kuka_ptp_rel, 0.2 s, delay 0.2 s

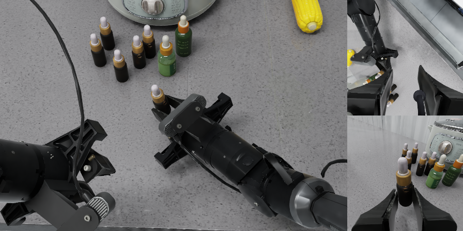R joints 33 106 -54 -11 -32 4, 399 24 62, 70 65 -30, 70 -70 13, 21. L joints -36 70 -74 -10 69 107, 223 98 188, 33 -41 -85, -50 69 -53, 37. Camera 11 -15 690, 51 4 -86, 3 -100 -2

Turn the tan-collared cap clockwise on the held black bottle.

R: PTP_REL {A1 1.23, A2 3.37, A3 -4.40, A4 10.01, A5 -0.93, A6 -5.06}
R: GRIP(11.0)
L: PTP_REL {A1 0.00, A2 -0.01, A3 0.06, A4 0.00, A5 -0.01, A6 0.01}
L: GRIP(37.9)
